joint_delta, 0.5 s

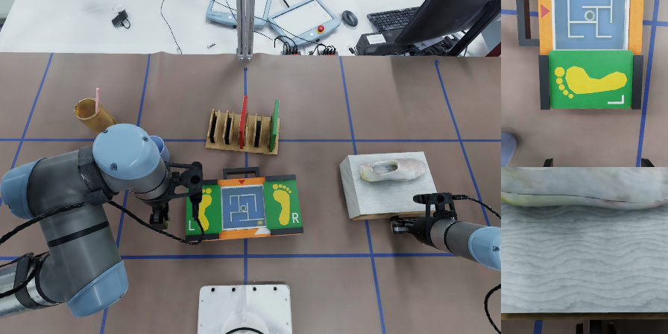R joints 18 -113 117 -47 85 74, 291 -471 56, 29 1 -96, 5 -100 0, 28. L joints -29 -120 -122 -64 -108 19, 334 193 196, -1 11 -99, -100 -5 0, 88. Camera 191 -3 820, 35 -2 -94, -2 -100 2

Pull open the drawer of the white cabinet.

R499503495501499505472
